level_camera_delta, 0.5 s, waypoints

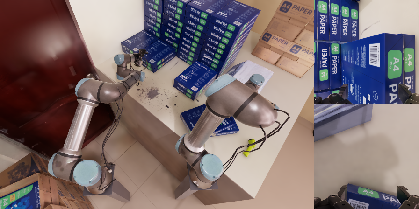R 580 1005 646, 0 100 0, 40 0 -92, 88. L -83 971 1137, 60 49 64, -34 87 -35, 88. Camera 1082, 1 83 56, 100 -1 0

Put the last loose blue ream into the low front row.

R529478512500500500500 L476483475499500501499
